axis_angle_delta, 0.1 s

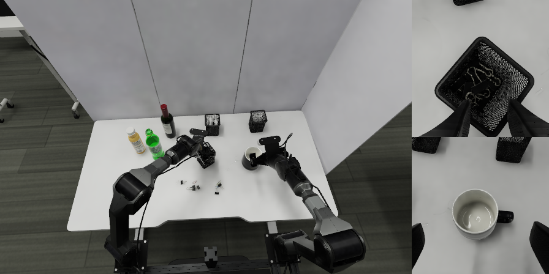R 334 -248 200, 64 12 -75, 18 -98 -1, 99. L 386 3 124, 32 -23 -92, -31 -94 13, 34. Camera -95 -14 1040, 53 0 -85, -3 -100 -2

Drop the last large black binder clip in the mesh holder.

right rotation: -0.53 -0.79 0.32 0.1; gripper: 9.9
left position: -2.6 1.2 1.0; rotation: 0.23 -0.04 -0.97 12.4; gripper: 3.3
